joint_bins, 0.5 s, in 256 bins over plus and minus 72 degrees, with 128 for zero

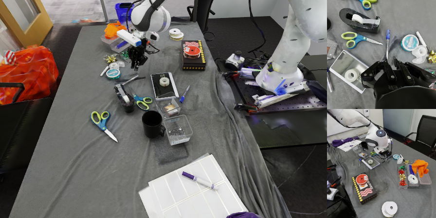R joints -11 43 -7 -98 46 146 87, 690 -170 73, 31 25 -92, 63 -78 0, 27. Camera 607 599 679, -6 -61 -79, -100 10 0

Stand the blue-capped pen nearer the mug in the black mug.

128 128 128 128 128 128 128 80
